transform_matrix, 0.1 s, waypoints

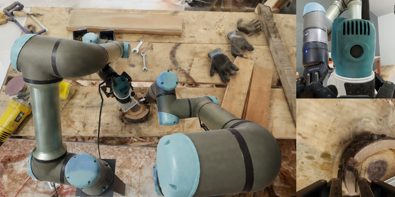R 352 6 52, 17 26 -95, -37 91 18, 21. L 346 109 147, -78 -62 10, -63 77 -5, 81. Camera -109 -5 991, 46 1 -89, 2 -100 0
right matrix: -0.913 -0.369 0.173 0.352 -0.320 0.912 0.256 0.006 -0.252 0.178 -0.951 0.052; gripper: 0.021
left matrix: 0.048 -0.630 -0.775 0.346 0.104 0.775 -0.623 0.109 0.993 -0.050 0.103 0.147; gripper: 0.081

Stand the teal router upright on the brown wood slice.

right matrix: -0.914 -0.368 0.173 0.352 -0.319 0.913 0.255 0.006 -0.252 0.177 -0.951 0.052; gripper: 0.000
left matrix: 0.051 -0.631 -0.774 0.347 0.099 0.775 -0.625 0.109 0.994 -0.044 0.102 0.145; gripper: 0.040
